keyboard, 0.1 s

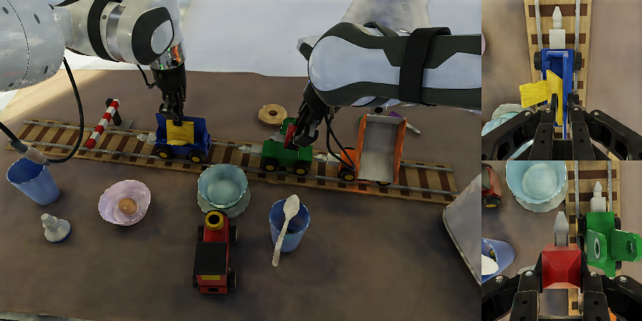R 99 519 482, -31 95 6, 20 1 98, 33. L -169 581 612, -1 100 -3, 19 3 98, 16. Camera 705, -2 77 63, 100 3 0

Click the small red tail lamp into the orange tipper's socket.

R> d8 s2 x33 L> d3 s1 x16
